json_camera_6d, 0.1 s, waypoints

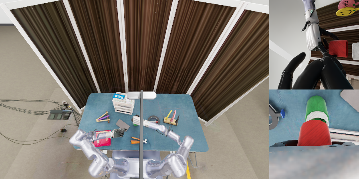R 23 306 1199, 0 15 99, -100 -2 0, 61, tips -17 89 126, -32 134 145, -31 74 86, -43 74 67, -58 71 57. L -87 403 1128, 81 -56 -19, 34 17 93, 34, tips 21 94 119, 45 119 143, 34 77 77, 47 83 63, 62 81 51. Camera 1289, 0 -62 -79
{"right": {"position": [0.023, 0.306, 1.199], "rotation": [-0.018, 0.989, -0.147, -1.000, -0.018, 0.002], "gripper": 0.061, "thumb": [-0.017, 0.089, 0.126], "index": [-0.032, 0.134, 0.145], "middle": [-0.031, 0.074, 0.086], "ring": [-0.043, 0.074, 0.067], "little": [-0.058, 0.071, 0.057]}, "left": {"position": [-0.087, 0.403, 1.128], "rotation": [0.485, 0.813, -0.322, 0.335, 0.168, 0.927], "gripper": 0.034, "thumb": [0.021, 0.094, 0.119], "index": [0.045, 0.119, 0.143], "middle": [0.034, 0.077, 0.077], "ring": [0.047, 0.083, 0.063], "little": [0.062, 0.081, 0.051]}}

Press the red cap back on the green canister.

{"right": {"position": [0.019, 0.304, 1.204], "rotation": [-0.020, 0.989, -0.146, -1.000, -0.019, 0.005], "gripper": 0.016, "thumb": [-0.017, 0.089, 0.126], "index": [-0.032, 0.134, 0.145], "middle": [-0.031, 0.074, 0.086], "ring": [-0.043, 0.074, 0.067], "little": [-0.058, 0.071, 0.057]}, "left": {"position": [-0.086, 0.404, 1.128], "rotation": [0.481, 0.817, -0.318, 0.335, 0.164, 0.928], "gripper": 0.038, "thumb": [0.020, 0.095, 0.118], "index": [0.044, 0.118, 0.142], "middle": [0.034, 0.077, 0.077], "ring": [0.047, 0.083, 0.063], "little": [0.062, 0.081, 0.051]}}
